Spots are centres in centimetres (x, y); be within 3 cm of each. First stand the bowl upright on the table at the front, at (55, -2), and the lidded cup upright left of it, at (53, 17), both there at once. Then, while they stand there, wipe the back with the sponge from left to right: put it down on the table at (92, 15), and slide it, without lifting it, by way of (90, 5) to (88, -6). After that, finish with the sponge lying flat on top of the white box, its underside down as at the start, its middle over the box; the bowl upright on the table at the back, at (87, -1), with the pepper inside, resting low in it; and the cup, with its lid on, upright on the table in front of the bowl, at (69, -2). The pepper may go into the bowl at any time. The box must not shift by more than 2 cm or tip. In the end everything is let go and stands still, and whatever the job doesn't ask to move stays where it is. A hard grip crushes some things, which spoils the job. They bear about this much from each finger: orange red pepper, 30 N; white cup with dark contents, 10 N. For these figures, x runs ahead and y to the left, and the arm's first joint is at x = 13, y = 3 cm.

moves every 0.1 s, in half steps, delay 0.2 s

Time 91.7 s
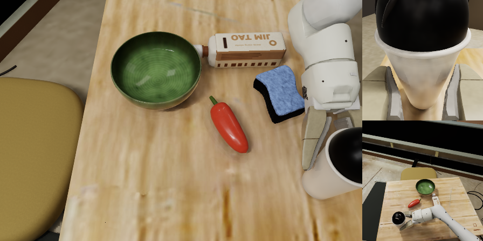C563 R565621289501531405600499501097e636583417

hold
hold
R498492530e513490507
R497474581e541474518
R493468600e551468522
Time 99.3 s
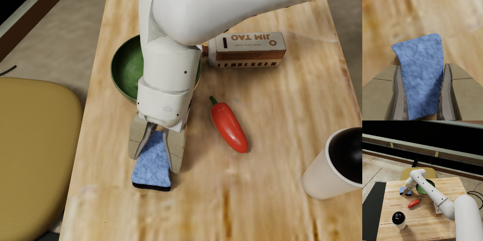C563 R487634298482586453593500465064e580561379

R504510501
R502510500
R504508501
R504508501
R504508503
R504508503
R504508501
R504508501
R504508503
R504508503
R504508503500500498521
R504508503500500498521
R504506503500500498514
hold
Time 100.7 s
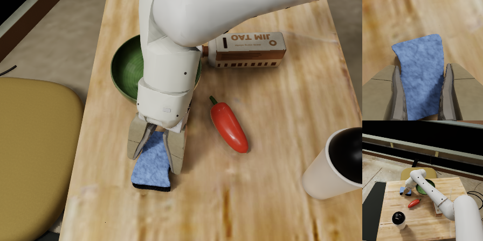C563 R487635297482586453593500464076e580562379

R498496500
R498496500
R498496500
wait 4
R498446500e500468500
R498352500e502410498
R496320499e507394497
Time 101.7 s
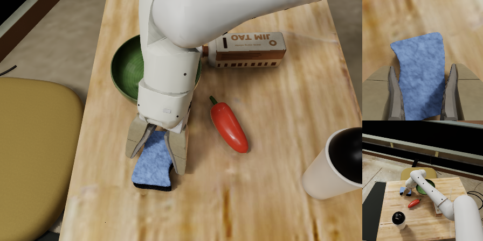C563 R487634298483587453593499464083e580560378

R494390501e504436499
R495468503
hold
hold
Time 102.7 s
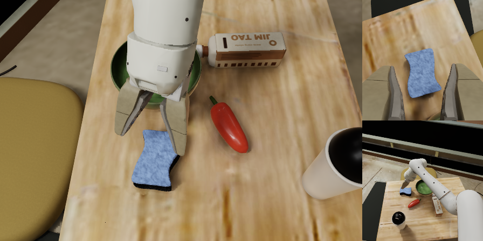C563 R487610299483587453592498462083e581547379

R484506668495568473500e538502548
R495508688494576468500e543504551
R507512699494578468500e545504553
R518510693491578470500e547506552
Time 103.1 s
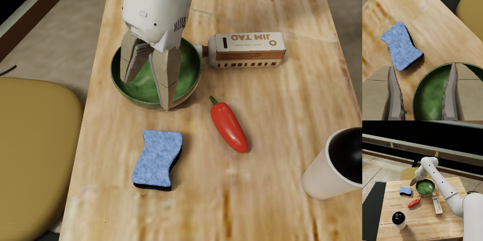C563 R484611326480589459567482428083e587547385

R527510678491572470500e544506547
R530510652492562476500e540504538
R527508613493548482500e531504530
R521508573496528489500e521504520
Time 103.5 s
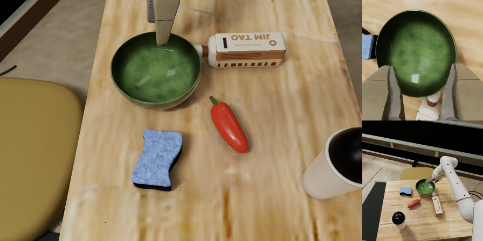C563 R488612362480591465516468407083e595548394

R510506532499512496500e509504508
R504504509
R502504500
R502504500
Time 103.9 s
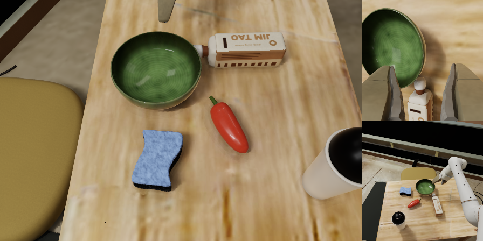C563 R491613374480592466497465406083e599548398

R502504500
hold
hold
hold
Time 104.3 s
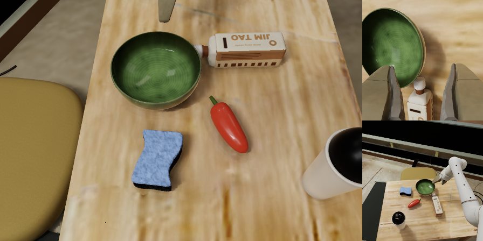C563 R491613375480592466497465406083e598549398

hold
R490538486e489520492
R475608461e473558481
R474630446e466570475
R489580459e477542481
R496524487
R496500499
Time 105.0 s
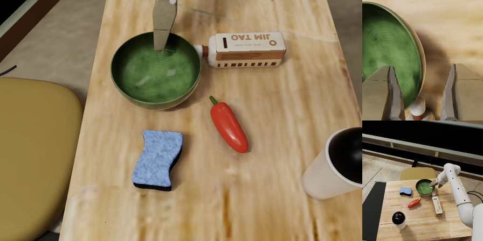C563 R488630369480592466497465406083e595557396

R496500497
R496500497
R496500497
hold
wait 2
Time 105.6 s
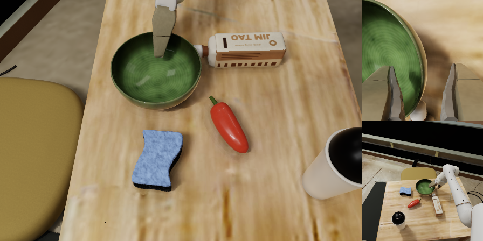C563 R488632368480592466497465406083e595558395

hold
R500500500500500500460
R500500500500500500460
R500500500500500500460
R500500500500500500460
R500500500500500500461
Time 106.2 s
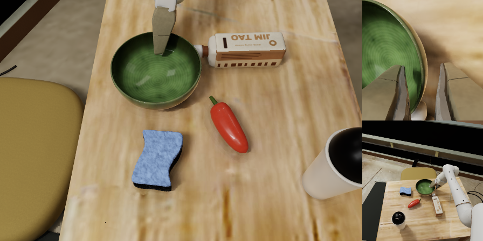C563 R487632368480592466497465406045e595558395

R500500500500500500477
R500498498500500500490
R500498498500500500490
R500498500500500500490
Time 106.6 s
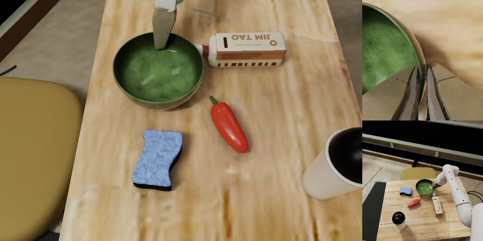C563 R487632368480592466497465406011e595558395

R501490492500494500490e498494500
R509464475501480504490e502476502
R523432453502462509490e508452510
R542402439502448511490e516426513
R567394439504440511490e525410517
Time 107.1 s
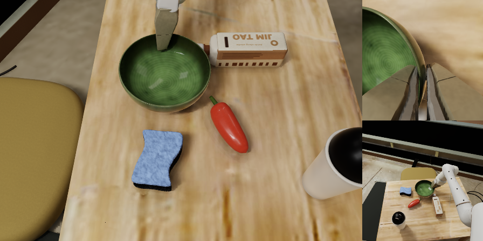C563 R489629364482592465507465406011e595555396

R590400446507434507490e532400516
R612412456507432503490e536396513
R622426470507436497490e541398512
R625440487505444493490e543406508
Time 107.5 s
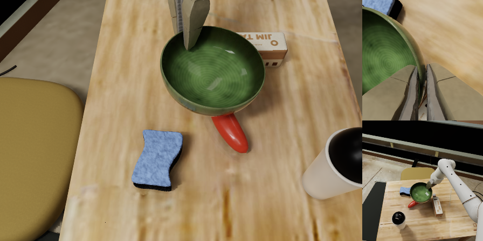C563 R505611350495592460550468420011e599539398

R613454497503456493490e542418506
R591466505503468493490e536436505
R557478511503482494490e524458503
R523486506500494498490e512480500
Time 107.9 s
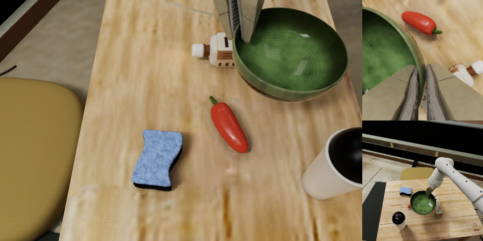C563 R529602345515592464575466444011e606523399

R505492505
R501496504
R500496502
R500496502
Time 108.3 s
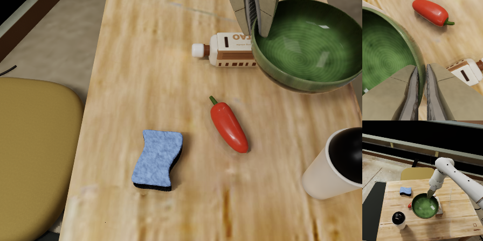C563 R534600346518592465578465448011e608519400

R500496502
R500496502
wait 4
R509542494500492500490e494512501
R537632477502472500490e477538504
R574706463503456496490e463562503
R578680464501462494490e465558502
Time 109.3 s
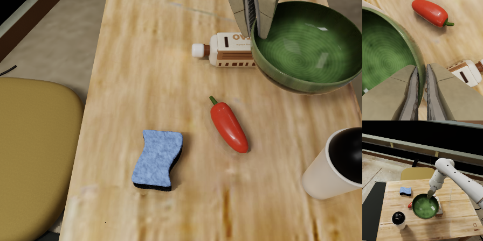C563 R534605345518592466581466451011e608520400

R545588480499482496490e482532501
R514524492
R503504496
R505504497
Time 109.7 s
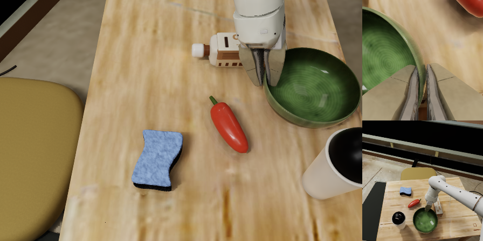C563 R545631341525592471588465468011e603528401

R505504497
R503504496
R503504496
R502504498
R502502498
hold
R502502498500500500540
R502502500500500500540
R498500502502500500540
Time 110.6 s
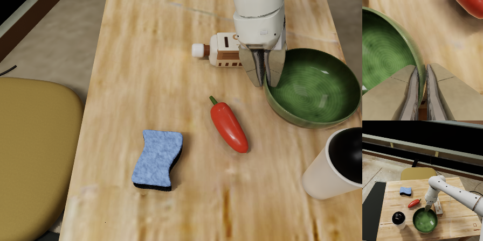C563 R545632340526592470588465468015e603528400

R495498503502500500528e497490495
R497498504500500500514
R497498504500500500505
hold
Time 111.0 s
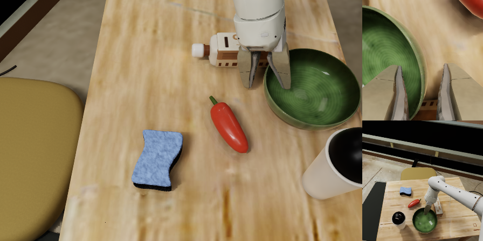C563 R545632340527592471588464468063e603528400

hold
hold
R487462514e505482497
R467390534e514452490
R460370539e516444489
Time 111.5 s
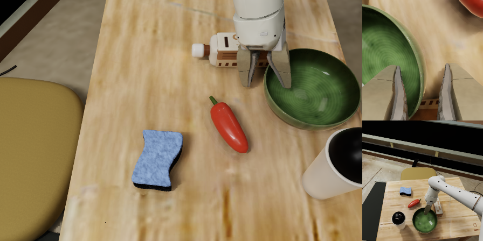C563 R545631341527592471588464468065e603527400

R474424519e512466492
R493480503
hold
hold
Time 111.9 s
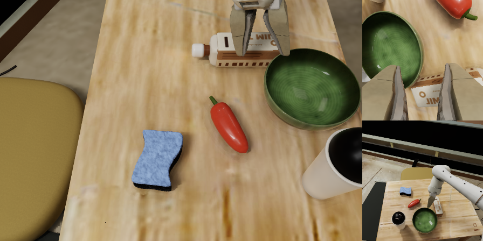C563 R540613346526592471588465468065e605520398

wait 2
R497504493499494504500e496500497
R484512477498482510500e485506491
R470524454497464518500e469514480
R459534427494450523500e455524471
R456540410491440525500e448530464
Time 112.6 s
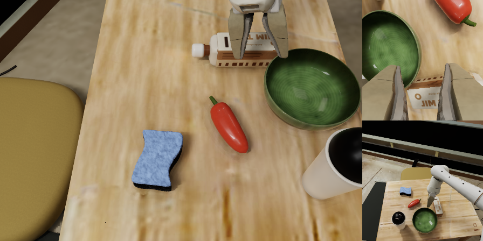C563 R537615344524593473592469477065e603521397

R454540400491436527500e445532459
R458538398491438527500e447530457
R467532404492444523500e455528461
R476526422495456517500e464524467
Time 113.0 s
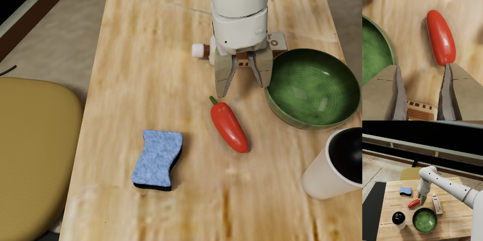C563 R528621328517596476597488520065e594525390

R485516448496474509500e476516477
R496508477497490504500e490508490
R499504494
hold
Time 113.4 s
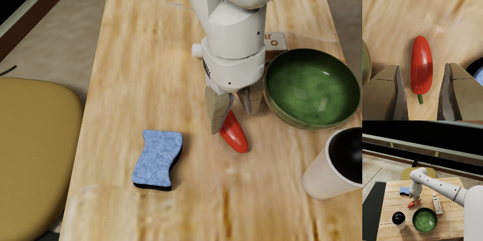C563 R523625315513597477589499545065e588529385

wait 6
R500524500e494516499
R500568500e487544502
R502582498e485554501
R507550497e490534500
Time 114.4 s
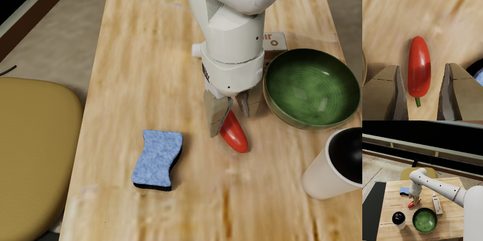C563 R523629314511597477589500546065e587531385

R503514496
hold
hold
hold
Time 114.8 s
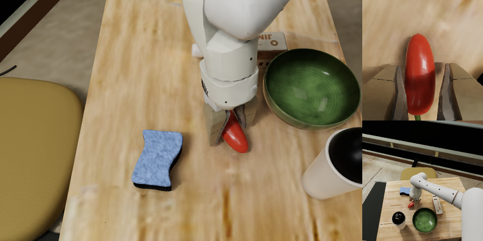C563 R523637314512596477589500546065e586537385

R498500498500500500494
R500502498500500500494
R500502500500500500488
R500500500500500500488
R500500500500500500488
R500500500500500500488
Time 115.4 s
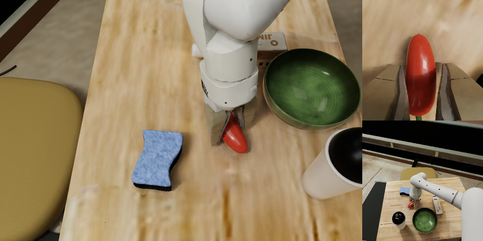C563 R523637314512596477589500546054e586537385

R500500500500500500488
R500500500500500500488
R500500500500500500488
R500500500500500500494
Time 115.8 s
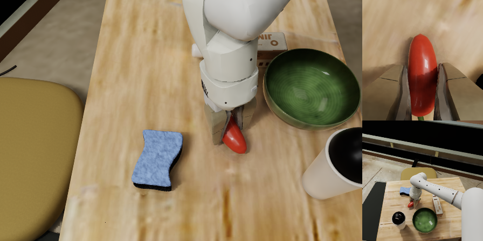C563 R523637314512596477589500546046e586537385

R515470509500494500494e515480509
R555398531498476502494e556434535
R608322563495458503504e611380560
R642290588499450504500e652352566
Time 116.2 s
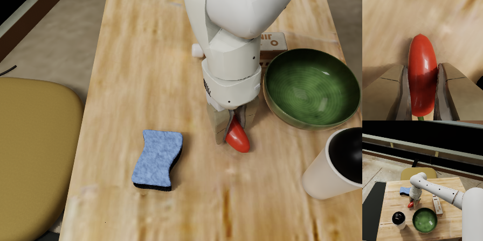C563 R527633314514596477586499550045e589533387

R646316591505454505500e656362548
R606378565507470503500e617404526
R548448536506490503500e557456511
R512486512
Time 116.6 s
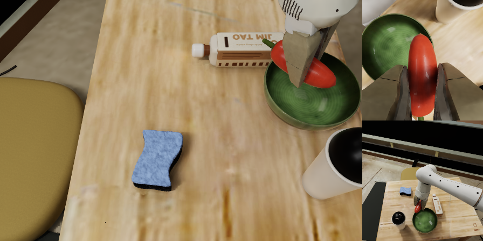C563 R553599327521596482565500576045e611511396

R503498505
hold
hold
hold
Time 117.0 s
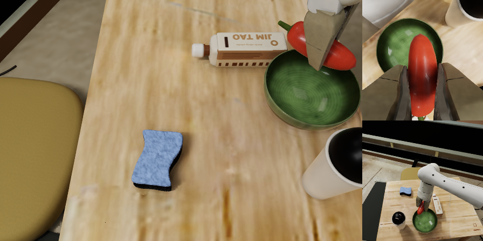C563 R557595330520597484563500578045e617509398

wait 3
R506550511500496498500e489532514
R525656527502488498500e478604543
R554738527501484496500e475666565
R566706508495486495500e488654555
R542600496495492495500e497582528
R515526497
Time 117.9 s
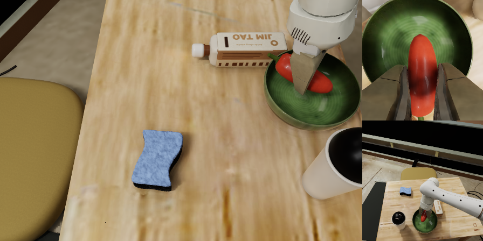C563 R562625335520597488556499583046e614524404

hold
hold
hold
R500502500500502500540
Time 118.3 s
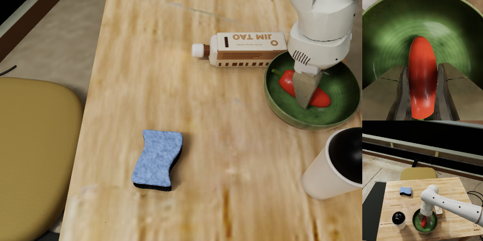C563 R565632334522597487554500584045e614533407

R500500500500500500540
R500500500500500500536e497478493
R500500500500500500517e497478493
R498498502502500500506
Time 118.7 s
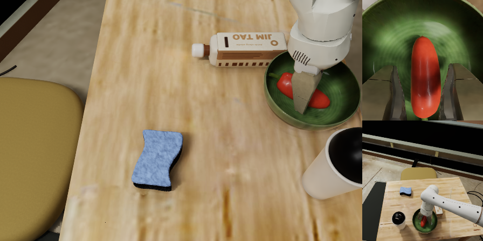C563 R565633334522597486554500584081e614533407

hold
hold
hold
R498464502e509468496
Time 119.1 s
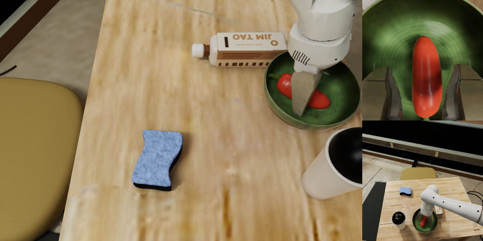C563 R565632334522597487554499584092e614530407

R498396502e525418484
R497376504e534404480
R493424505e523440488
R495478505
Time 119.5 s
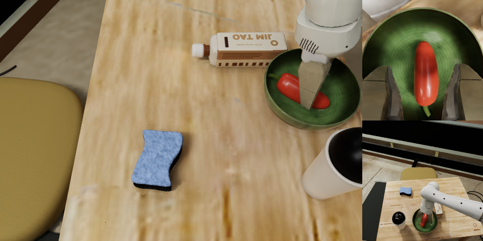C563 R566621334523596486554499584092e616523405

R499498504
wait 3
R492500500500502500500e498502500
R473500491500510502500e485508495
R447500478499520504500e468514488
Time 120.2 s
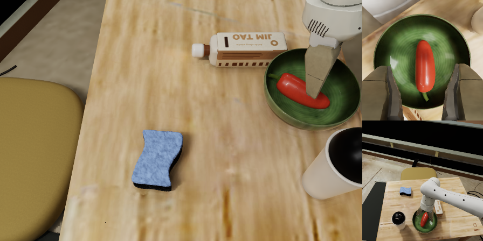C563 R565615334522597487554499584092e618517403

R422502463497528504500e451522478
R401504451497536504500e434528471
R389506442499544504500e426534461
R378508436497548504500e419538454
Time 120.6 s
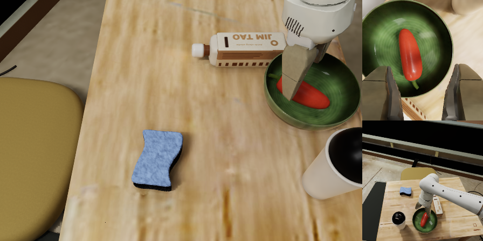C563 R553614330517597483569501573092e612520401

R373512431496552501500e416542447
R373518429496556499500e414544439
R375524427496556499500e415546433
R381528429496556497500e420546430
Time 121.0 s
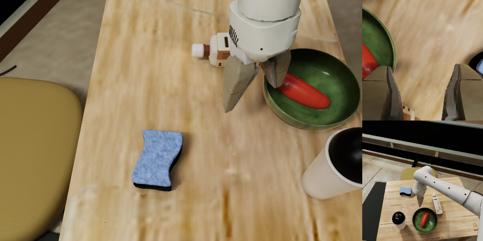C563 R528615320506597477591503541092e597527392

R391530432496554497500e426544427
R403534435499550496500e432542428
R416534441499546496500e442540430
R431534446497542495500e451536438
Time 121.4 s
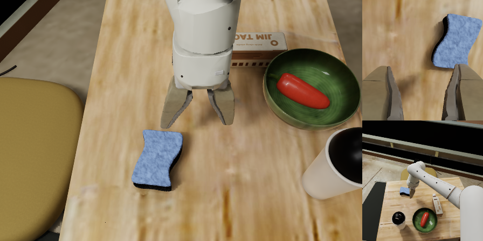C563 R503619309497597475600503499092e583535380

R445530457497534495500e463530448
R461524468498524498500e473522458
R478518477500514498500e483514474
R492510488e492508486
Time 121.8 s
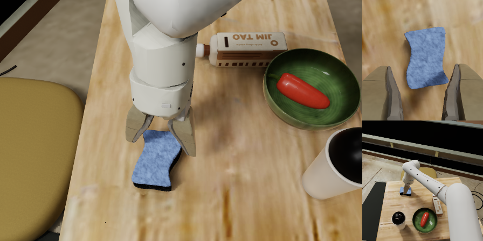C563 R490624301492596475596500471092e574540369

R499506494
R503504496
R503504496
R503504496
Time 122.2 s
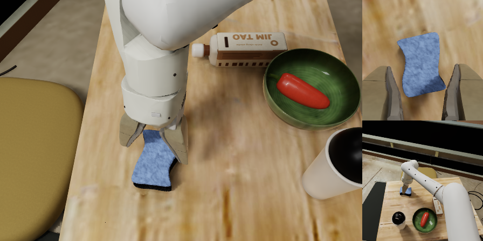C563 R488625300492597475594500467092e572542366

R501504496
R501502496
hold
hold
hold
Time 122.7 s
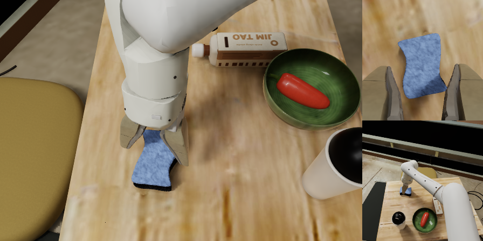C563 R488626299492597475594499467092e572542366

R500520500e500510502
R500556500e496532501
R500568500e496538501
R504544499e498524502
R500514500
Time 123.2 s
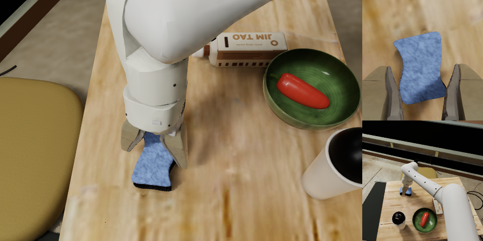C563 R488632299492597475594500467092e572545366

hold
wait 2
R498500500500500502492
R498500500500500500492
R502500500500500500484
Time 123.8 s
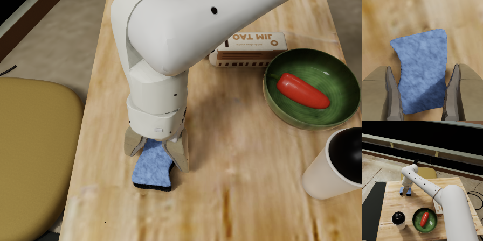C563 R488635299492597475594499467091e571548366

R502500500500500500484
R500500500500500500484
R500500502500502500484
R500500502500502500484
